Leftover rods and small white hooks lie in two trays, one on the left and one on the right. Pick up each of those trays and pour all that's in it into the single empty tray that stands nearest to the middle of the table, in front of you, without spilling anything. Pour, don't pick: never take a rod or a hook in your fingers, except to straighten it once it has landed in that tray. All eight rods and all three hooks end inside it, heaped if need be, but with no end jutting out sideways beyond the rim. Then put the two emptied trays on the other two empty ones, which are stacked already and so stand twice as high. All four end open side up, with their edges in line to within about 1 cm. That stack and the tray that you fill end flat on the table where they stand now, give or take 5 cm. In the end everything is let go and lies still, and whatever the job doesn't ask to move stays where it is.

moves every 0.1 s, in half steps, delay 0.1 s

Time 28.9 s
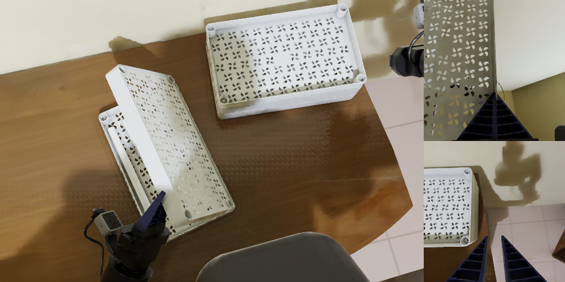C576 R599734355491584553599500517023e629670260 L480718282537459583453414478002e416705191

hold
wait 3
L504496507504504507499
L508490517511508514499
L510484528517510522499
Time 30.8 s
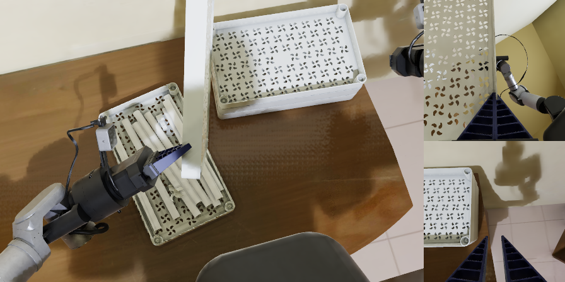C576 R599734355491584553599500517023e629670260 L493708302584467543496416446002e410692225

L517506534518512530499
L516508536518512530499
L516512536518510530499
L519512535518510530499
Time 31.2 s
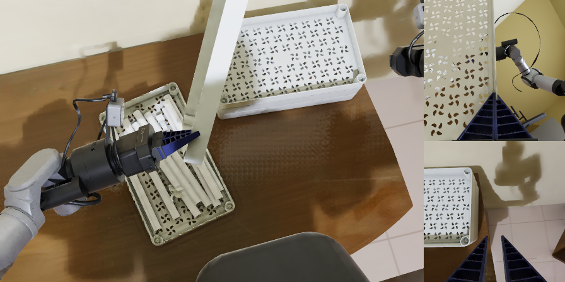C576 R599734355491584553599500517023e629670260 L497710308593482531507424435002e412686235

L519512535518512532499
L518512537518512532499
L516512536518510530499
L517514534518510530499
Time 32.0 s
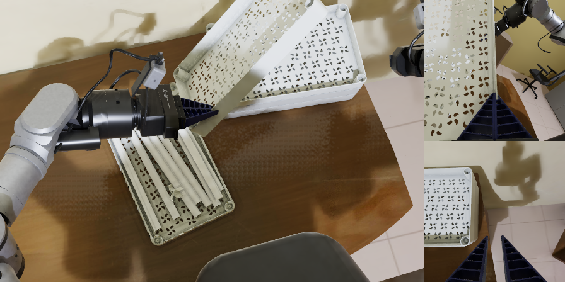C576 R599734355491584553599500517023e629670260 L506717320597521514523451416002e422673254

L520518533518512532499
L521522533518512532499
L521524533516510532499
L520530531516510532499
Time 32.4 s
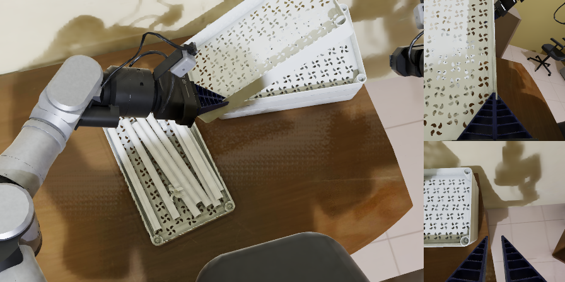C576 R599734355491584553599500517023e629670260 L510722325591541508523467409002e432667261

L522532532516510532499
L525536528516510532499
L523538528515508534499
L524540526515508534499
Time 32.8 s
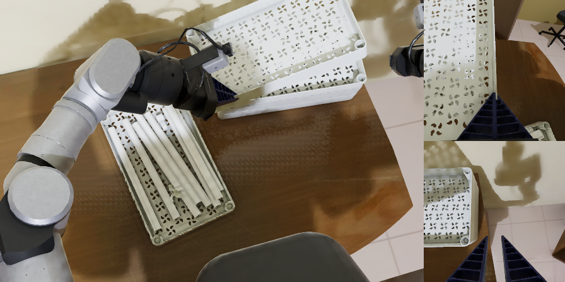C576 R599734355491584553599500517023e629670260 L516731330577563506521484404002e445663267

L522538523514508529499
L513524519509504517499
L508518517508502515499
L508520517508502517499
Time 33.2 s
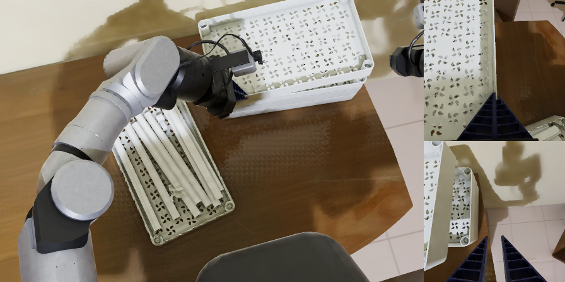C576 R599734355491584553599500517023e629670260 L520737332567574507518493402002e455662269

L513518512506504514499
L507514512507502512499
L502510513505502510499
L503504509
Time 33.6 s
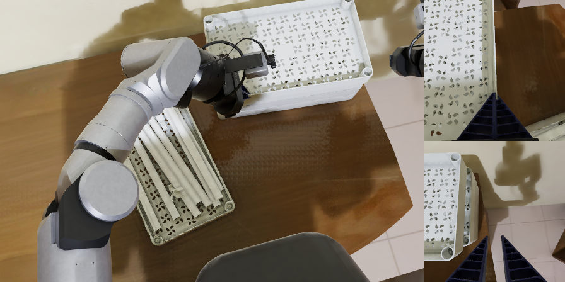C576 R599734355491584553599500517023e629670260 L522741334560580508515499401002e462663269

L500504508
L496508507e494510498
L499512504e494512498
L503508503
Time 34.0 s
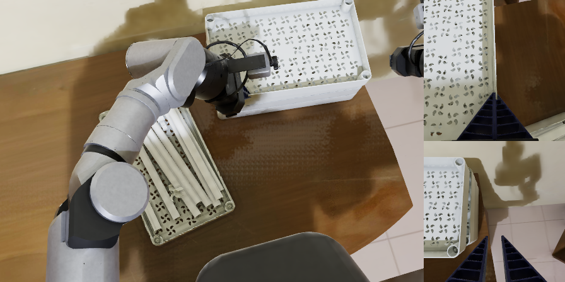C576 R599734355491584553599500517023e629670260 L522743335558581508514500401002e465665269

L499508504e494506498
L499504504e492502500
hold
L499498504e491496502
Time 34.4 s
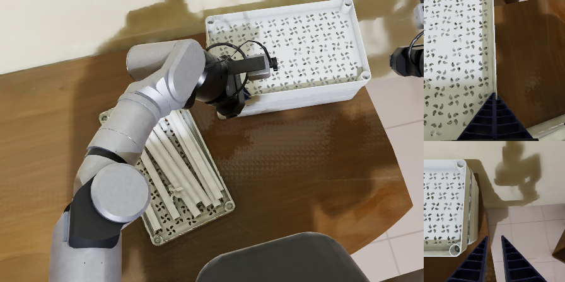C576 R599734355491584553599500517023e629670260 L522744335558581508514500401002e466667269

L499498504e491496502
L496498505
L499498504e491496502
Le491496502
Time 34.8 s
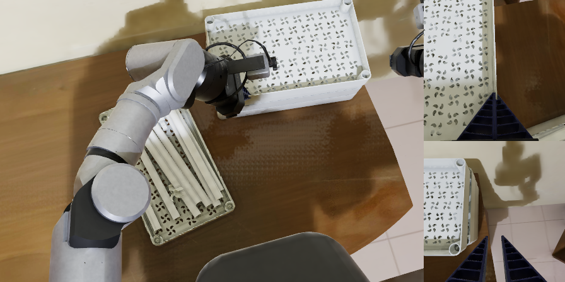C576 R599734355491584553599500517023e629670260 L522744335559581509515500401002e466667269

hold
hold
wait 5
L501502502
L503502505502498499499
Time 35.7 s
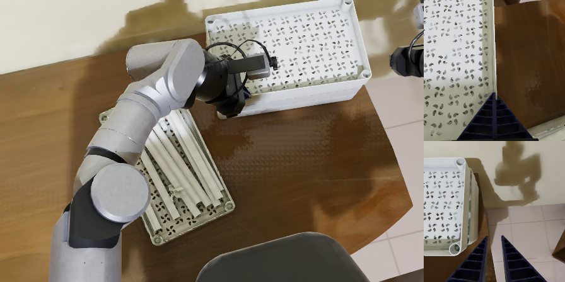C576 R599734355491584553599500517023e629670260 L522744335559580509515500401002e465667269

L503506503e502506499
L501512498e513512498
L501510496498502501523e518512497
L501504496498500501523e513508498
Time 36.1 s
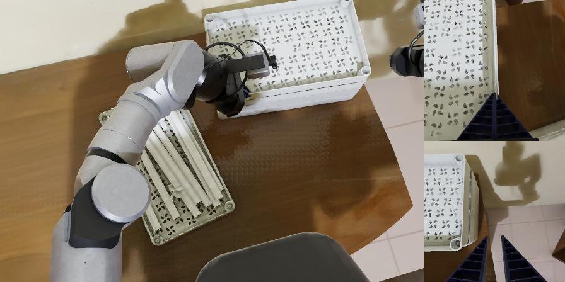C576 R599734355491584553599500517023e629670260 L522745336559580510516501401005e466667269

L500502500500498500516e498500499
hold
L499504496
hold
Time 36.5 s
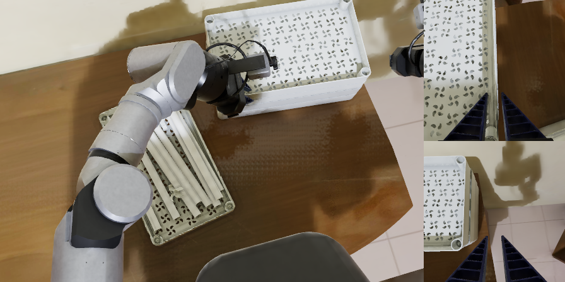C576 R599734355491584553599500517023e629670260 L522745336559580510517501401024e466668269

hold
L503490497
L502476499
L498456501
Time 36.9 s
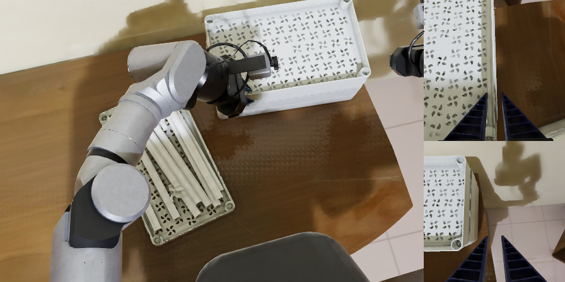C576 R599734355491584553599500517023e629670260 L523744335559580510516500401024e465666269

L498442501
L481450501500502500540
L466464501500502500540
L444462500500500500533
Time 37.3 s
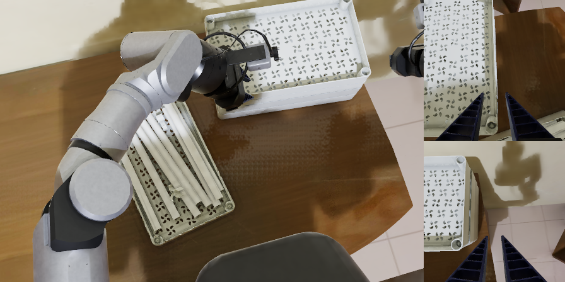C576 R599734355491584553599500517023e629670260 L520734336559580510516500401046e459659270

L435450500500500500514
L431446501500500500505
L433448501
L431448501
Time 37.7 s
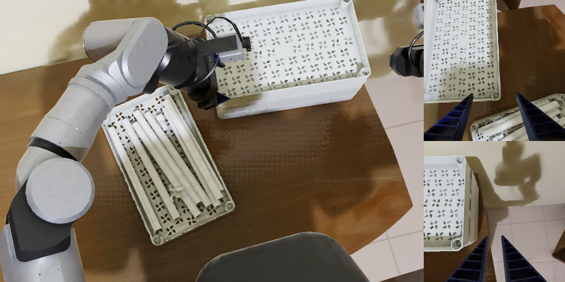C576 R599734355491584553599500517023e629670260 L507725336559580510516500401070e449653269

L429448502
L458468500
L487490502
hold
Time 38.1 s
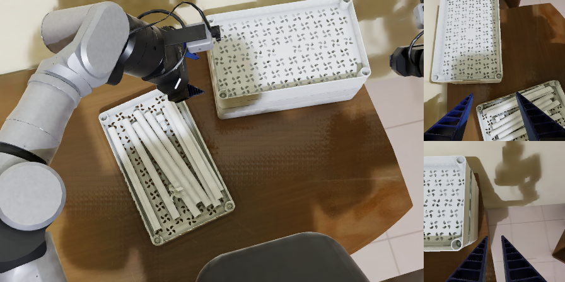C576 R599734355491584553599500517023e629670260 L496717336559580510516500401070e443649267

hold
hold
hold
hold
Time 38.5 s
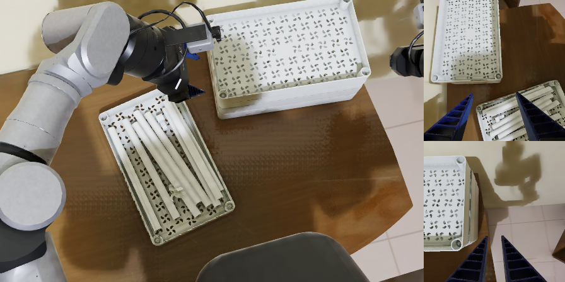C576 R599734355491584553599500517023e629670260 L496717336559580510516500401070e443649267

hold
hold
hold
hold
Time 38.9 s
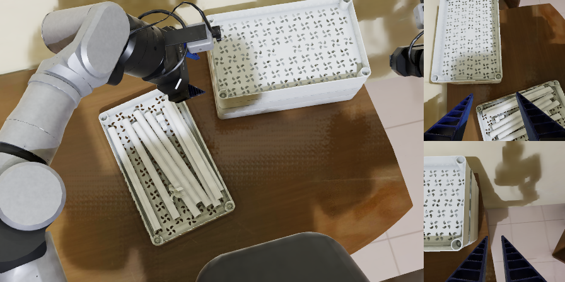C576 R599734355491584553599500517023e629670260 L496717336559580510516500401070e443649267

hold
hold
hold
hold
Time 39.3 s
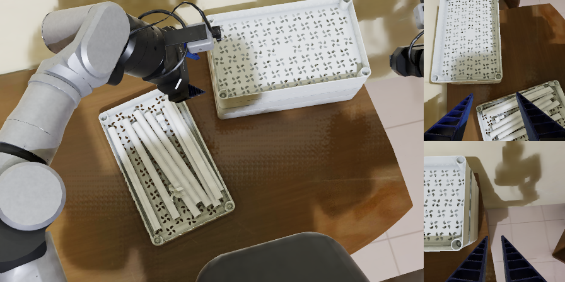C576 R599734355491584553599500517023e629670260 L496717336559580510516500401070e443649267

done
